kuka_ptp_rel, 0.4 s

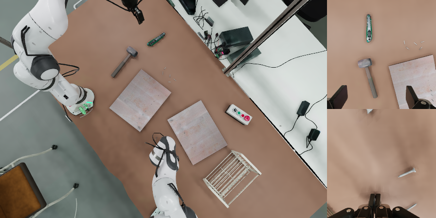R joints 53 24 9 -131 134 180 38, 279 -105 15, 16 39 -91, -93 37 -1, 5. L joints 4 3 -7 -80 -3 85 -1, 565 505 507, 2 -5 -100, -2 -100 5, 88. Camera 325 -31 1357, 7 9 -99, 78 -62 0

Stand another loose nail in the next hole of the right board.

R: PTP_REL {A1 -10.84, A2 -2.17, A3 11.32, A4 -2.38, A5 -10.89, A6 2.50, A7 5.09}
R: GRIP(0.0)
